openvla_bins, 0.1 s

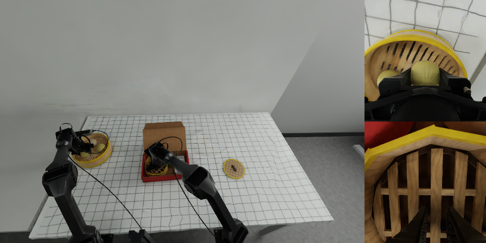R -151 272 957, -13 60 79, 69 -52 50, 18. L -586 189 969, -5 57 82, -97 15 -17, 47. Camera 910, 2 -68 -73

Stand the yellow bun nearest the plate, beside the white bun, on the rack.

128 127 127 128 128 128 62 148 126 120 127 133 133 103
